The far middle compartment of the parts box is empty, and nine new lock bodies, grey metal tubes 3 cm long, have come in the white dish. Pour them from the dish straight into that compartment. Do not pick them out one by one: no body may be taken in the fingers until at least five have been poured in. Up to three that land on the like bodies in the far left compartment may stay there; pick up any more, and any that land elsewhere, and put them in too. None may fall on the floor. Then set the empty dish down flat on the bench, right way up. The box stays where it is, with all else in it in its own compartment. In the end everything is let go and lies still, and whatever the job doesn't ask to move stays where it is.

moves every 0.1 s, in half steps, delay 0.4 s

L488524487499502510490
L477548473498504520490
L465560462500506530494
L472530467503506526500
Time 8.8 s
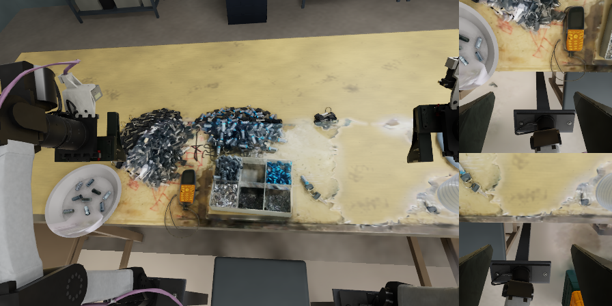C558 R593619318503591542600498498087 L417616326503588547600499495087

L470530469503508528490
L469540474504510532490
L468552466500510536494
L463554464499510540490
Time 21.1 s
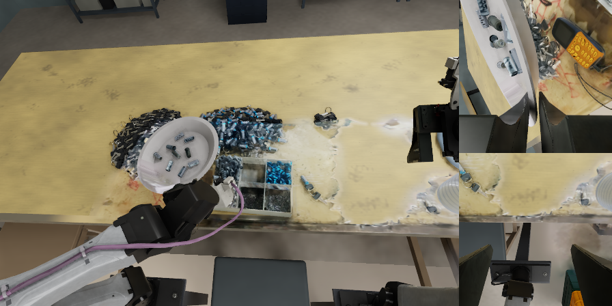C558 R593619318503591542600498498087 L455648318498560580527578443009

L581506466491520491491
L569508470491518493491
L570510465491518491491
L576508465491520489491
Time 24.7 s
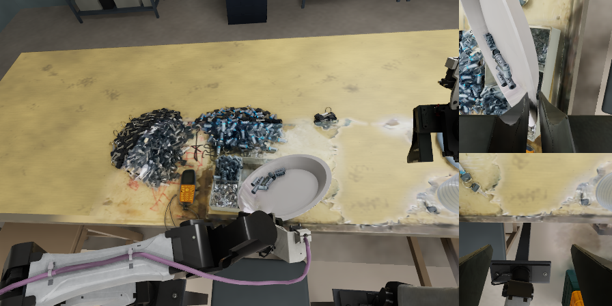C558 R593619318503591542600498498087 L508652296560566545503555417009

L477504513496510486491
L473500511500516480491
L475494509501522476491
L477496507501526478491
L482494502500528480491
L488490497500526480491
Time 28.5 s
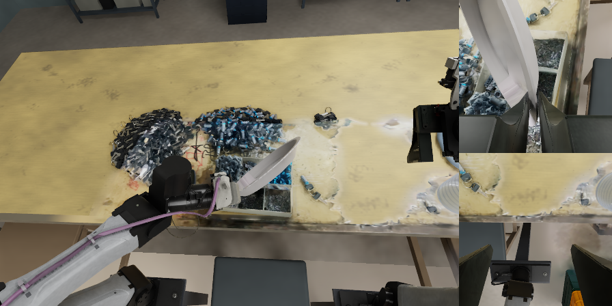C558 R593619318503591542600498498087 L492649311587542524512528405009

L503496494
L502498496
hold
hold
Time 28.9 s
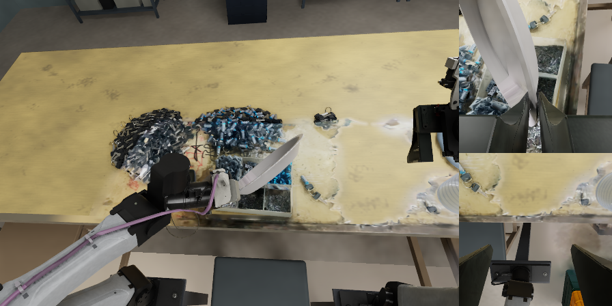C558 R593619318503591542600498498087 L493646311589540522512527404009

hold
hold
L501480494511490509492
L503458488520480518492
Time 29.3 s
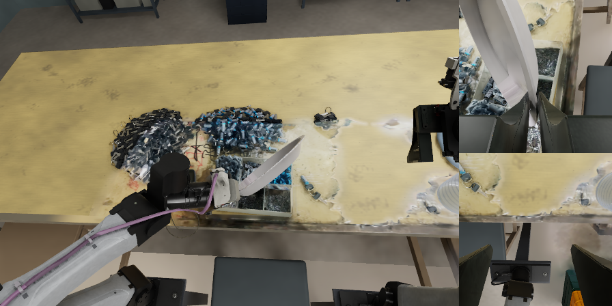C558 R593619318503591542600498498087 L494646310590539520511525404009

L486450502529470523492
L467446526535462522492
L437468550533454524492
L422488558530452529492
L412498557528454529492
L408496555527456527492
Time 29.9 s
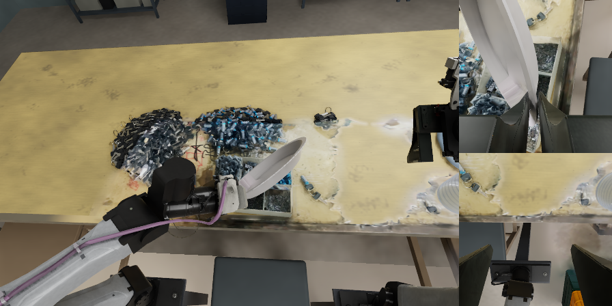C558 R593619318503591542600498498087 L494641307584546528514531406009

L423494545523466521492
L416502542521466522492
L410512539517466524492
L413516534515468522492
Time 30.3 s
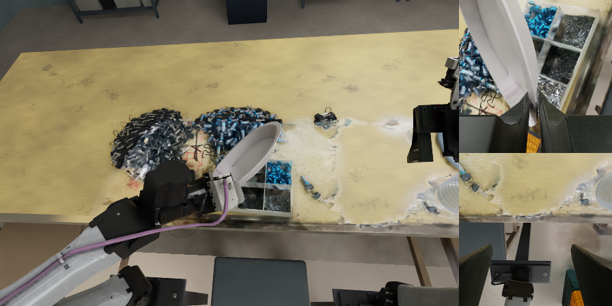C558 R593619318503591542600498498087 L482640314568553551528545415009

L407526531511468525492
L402540526508466529492
L404546522504468530492
L401546518504468530492
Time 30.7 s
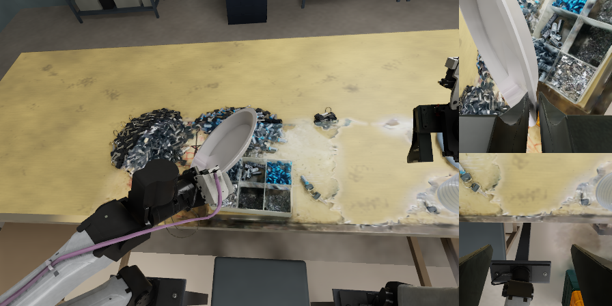C558 R593619318503591542600498498087 L472638320555552565537554425009

L395546516504466530492
L399546514503468528492
L396546510502468530492
L396548508500468530492
